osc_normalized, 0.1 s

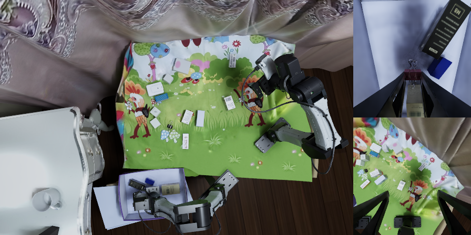R 276 -239 327, 50 -1 -86, -1 -100 0, 98. L 216 463 -50, 12 15 -98, 77 -64 0, 31. Camera 335 159 1288, 6 -6 -100, -70 -71 0

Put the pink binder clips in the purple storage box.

[0.000, 0.000, 0.000, 0.000, 0.000, 0.000, -1.00, 0.001, 0.001, -0.018, -0.003, 0.003, 0.000, 0.50]
